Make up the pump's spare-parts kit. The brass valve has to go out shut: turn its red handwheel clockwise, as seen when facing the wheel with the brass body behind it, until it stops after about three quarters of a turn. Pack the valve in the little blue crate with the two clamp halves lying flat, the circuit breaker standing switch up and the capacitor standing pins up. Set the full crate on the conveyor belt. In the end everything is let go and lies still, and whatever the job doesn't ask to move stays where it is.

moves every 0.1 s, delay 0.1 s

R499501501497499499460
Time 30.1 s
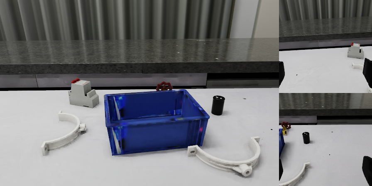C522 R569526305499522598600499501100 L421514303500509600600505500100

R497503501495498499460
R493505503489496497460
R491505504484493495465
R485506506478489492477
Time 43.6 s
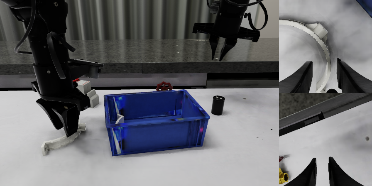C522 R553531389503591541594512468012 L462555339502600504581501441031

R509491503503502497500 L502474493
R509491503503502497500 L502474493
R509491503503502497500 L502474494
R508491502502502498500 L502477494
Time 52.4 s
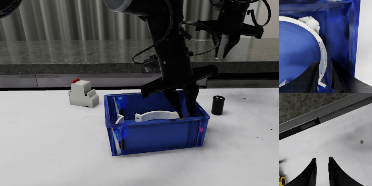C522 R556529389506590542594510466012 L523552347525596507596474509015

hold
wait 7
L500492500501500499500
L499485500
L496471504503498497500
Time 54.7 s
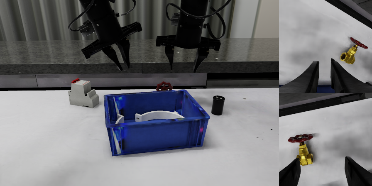C522 R527539385501594535599505485054 L486534383528591531584461537015

R471520490495494498500 L457494549510489496500
R485513493496497498500 L469493538509492497500
R495508495497498499500 L477492529508494498500
R500506496497499499500 L488492518506496498500
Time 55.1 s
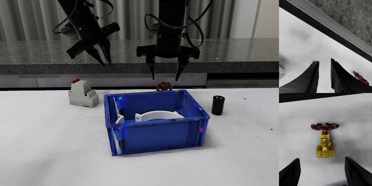C522 R517543383500595532600503491054 L474535396526588540579457544015

R501506496 L494492512505498499500
R501505496 L496491509505498499500
R501506496 L497491509504498499500
R501505497 L496491508504499499500
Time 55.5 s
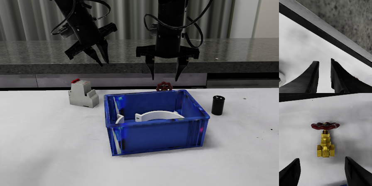C522 R517544382501595532600502492054 L472536398526587542578456544015

R500504498 L496491507504499499500
R500502499 L496494505503499499500
L497494504
L499494503
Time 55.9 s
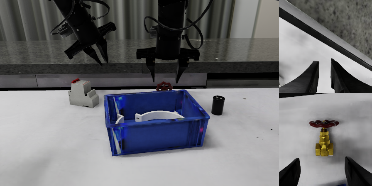C522 R517545382501595530600501492054 L472535400526586544577454544015

L500495501
L501497500
L501497500
hold
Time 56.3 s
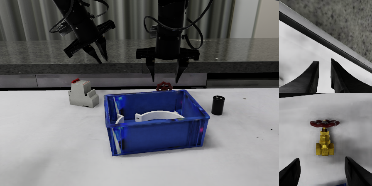C522 R517545382501595530600502492054 L471534400526585545577453543015

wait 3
R501506502
R502512504499500499500
R502523507
R502531509498500499500
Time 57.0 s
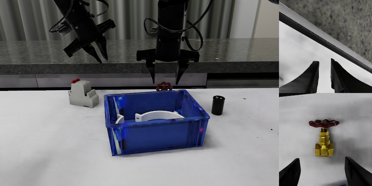C522 R517547382501596529600501492054 L471533400526585545577453543015

R501530509
R500526509
R499519508
R498515508
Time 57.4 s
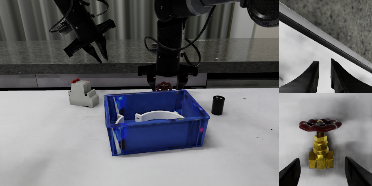C522 R518558384503596526600500492054 L471533400526585545577453543015

R499510505
R500506503
R500502502
hold
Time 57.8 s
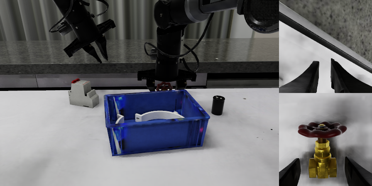C522 R518560385502596527600500492054 L471533400526585545577453543015

hold
hold
R500500501501500500460
R500500501500500500460
R501500500500500500461
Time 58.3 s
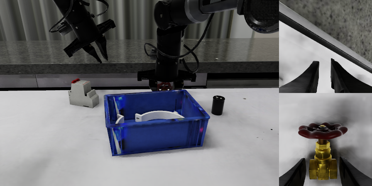C522 R518560385502596527600500492032 L471533400526585545577453543015

R501499500500500500469
R501499500500500500469
R500499500500500500469
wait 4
R500492500500499500490 L502499497497498497540
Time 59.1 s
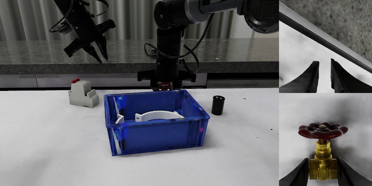C522 R518560385502596527600500492032 L471533400526585545577453543015

R500485499500497500490 L504497494495495493540
R497474496500484501490 L509491486489489483540
R492463495500472503490 L512487478484484476522
R488456494503462504490 L516481473479480470509
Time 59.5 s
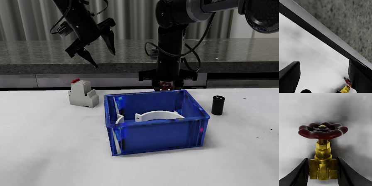C522 R518559384500597525600500501032 L473533398532585542569449551065

R485452493505457505490 L518478472477478467500
R484454493508454506490 L520477472475477466500
R483458492509453506490 L520478471473476466500
R482462490511454507490 L521479471471477466500
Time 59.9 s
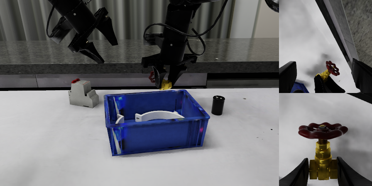C522 R516548382484596523589504546032 L478526389550580532535447577070

R481463491513454507490 L521480470470477466500
R479463491515455508490 L522480470468478467500
R478462493518456509490 L522480470466478467500
R477461492520457510490 L522481471467481469500
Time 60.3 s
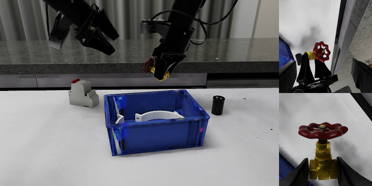C522 R514540380468593520554501584032 L483519380567570526498467594070

R476461492522458511490 L520482473468483471500
R477462493522462511490 L517487479474488477500
R477464493521466511490 L514490483479492482500
R479469494516475510490 L510495488486496487500
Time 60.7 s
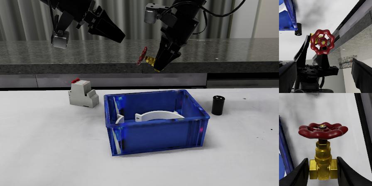C522 R511532378453586519511485598032 L488513374577559524474495596070

R481473495512483510490 L509498491490499491500
R483479497507491509490 L508500492492501493500
R485482498504496509490 L507500492492502494500
R486484499502499508490 L507500492493502494500
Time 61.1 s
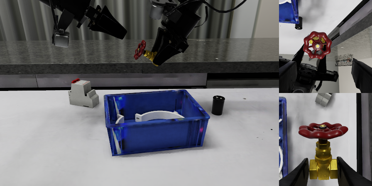C522 R509529377447583518492474596032 L488512373579556525470500595070

R486484499501500508490 L507500492493502494500
R486484498500500508490 L506501493494502495500
R486484498500500508490 L504503494495502497500
R488485499500500507490 L503505496496501498500
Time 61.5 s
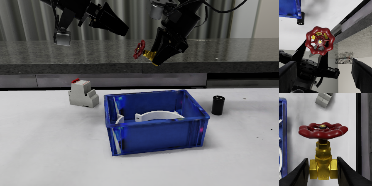C522 R508528377445581518492473596032 L490511372581554523470505595070

R491488499501500506490 L501505498
R494492499500500504490 L500503499
R497496500 L500502499
hold
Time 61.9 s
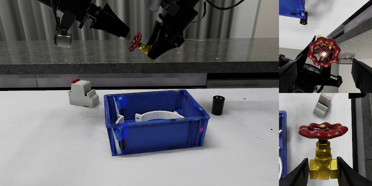C522 R506524377441578519493471596032 L490512372582553521471507595070

R500502500
R500504499
R500504499
R500504499
R500504499
R500503499
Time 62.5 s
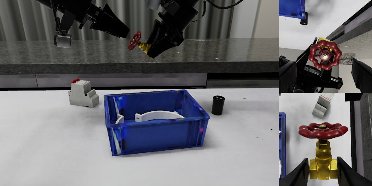C522 R505524377441578519493471596032 L490512372582553521470508595070

hold
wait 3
L502502501503502501500
L504504502506504502500
L510507504511507504500
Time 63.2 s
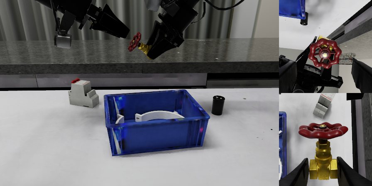C522 R505525377441578519493472596032 L490513372582554521471507595070

L515509505516509505500
L517508507514508504500
L519507507511505503500
L518504507507502502500
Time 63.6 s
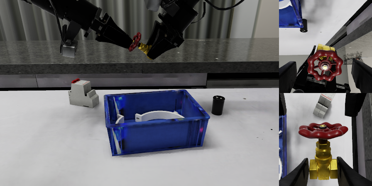C522 R505525377441578519493472596032 L493518373581555520480495598070

L517503507505501501500
L512499506504500500500
L507496505504500500500
L504493504504500500474
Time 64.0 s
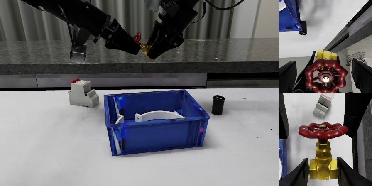C522 R505525377441578519493472596032 L497520373581555519481494598070

L504492504504500500474
L504493503504500500486
L503493503504500500495
L503493503504500500495
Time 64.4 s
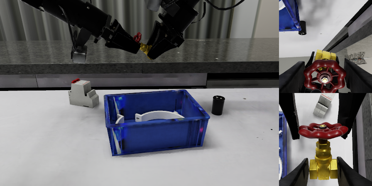C522 R506525377441578519493472596032 L497520374581555520481494598049

L503493502503500500495
L503494501513507503505
L502494500523514506500
L502495500538524510500
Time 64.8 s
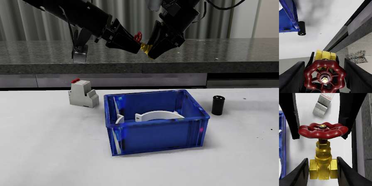C522 R506525377441578519493472596032 L497520374581555520484487598049

L502495499548531513500
L501495499555534515500
L501496498556536515500
L501496498556537515500
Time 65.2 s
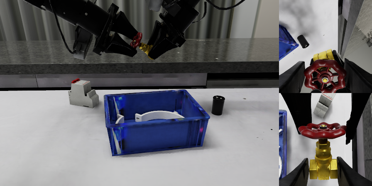C522 R506525376441579518491471595032 L497520375580555523524435572049

L501497497556537515500
L501498496556538515500
L501499495555538516500
R500499502 L500500495555538516500
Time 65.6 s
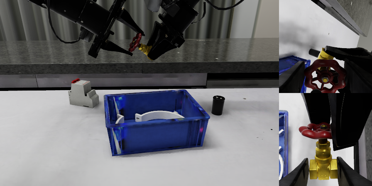C522 R506525376441579518492473596032 L497519376581554524552416515049

R500499502 L500501495555538517500
R501499503 L500503495555538517500
R502499502 L499505495555538518500
R502500502 L499507495555537518500
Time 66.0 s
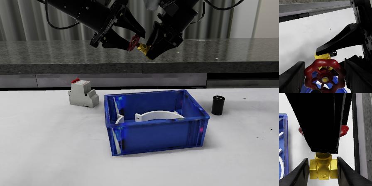C522 R505525376440578518494473596032 L498516376582552524554444437049

R502500501 L498508496556537518500
R502500501 L497509497549532517500
L496509498542528515500
R501498499 L495509498525517511500
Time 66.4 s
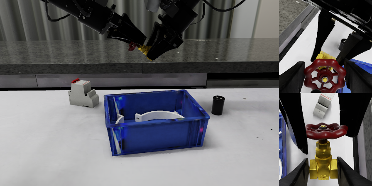C522 R505525377440578518494473596032 L499516375583552522531491405049

R501498499 L494507499513509507500
R500498498 L493507500504503504500
R500498498 L493507500501501503500
R500498498 L493507499500501503516
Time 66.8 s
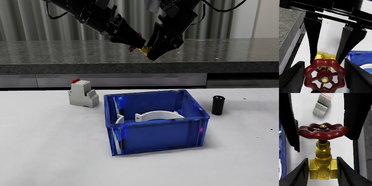C522 R505526377440578518494473596032 L500516375583552521520508402049

R500498498 L494507499500500503516
R500498499 L495506499500500502510
L497503499
hold
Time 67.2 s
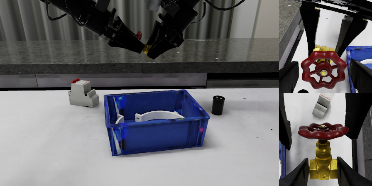C522 R505525377440578519494472596032 L499519374581555521518509402064

L499498500
L499497501
L499497501489493496500
L500497501479486493500
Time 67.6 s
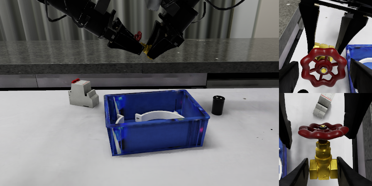C522 R506525377440578519493472596032 L498519374581555520519509402064

L500498501463476489500
L501498501453470486500
L501498500447466484500
L501499500445465484500
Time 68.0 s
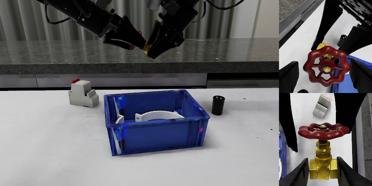C522 R506524377440578519493472596032 L498519374581555521543470415064

L501500500445465484500
L501501500445465484500
L501501501452469486500
L501500501459474488500
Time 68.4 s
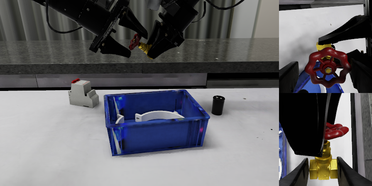C522 R506524377440578519493472596032 L498519374581555520558425469064

L500499502475483492500
L500499502487491496500
L500499502496497499500
L500498501
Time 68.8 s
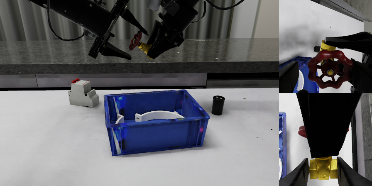C522 R506524377440578519493472596032 L498519374581555520555417503064

L500498501500499500480
L500498502500499500480
L500499501500499500489
L499500502500500500495
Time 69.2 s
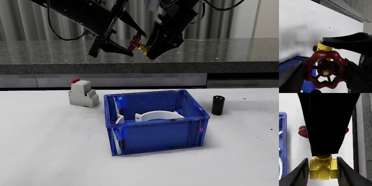C522 R505525377440578518493473596032 L498519374582554520555416503049

L500500501501500500495
L499500501501500500495
L500501501510506503505
L500501501520512505500
L500500501534521509500
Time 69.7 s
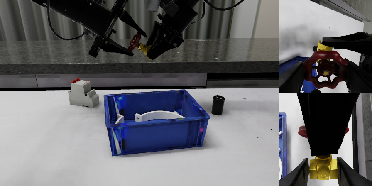C522 R505525377440578518493472596032 L499519374582554520556417495049

L499500501544528512500
L499500501549531514500
L500500501551533514500
L500500501551533514500
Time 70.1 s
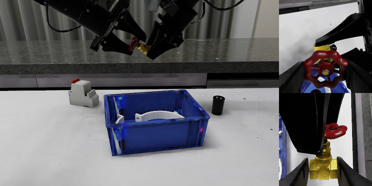C522 R505525377440578518493472596032 L498519374581555521556437447049

L500499501552533514500
L500499500545529512500
L501499500538525510500
L501499500530520508500
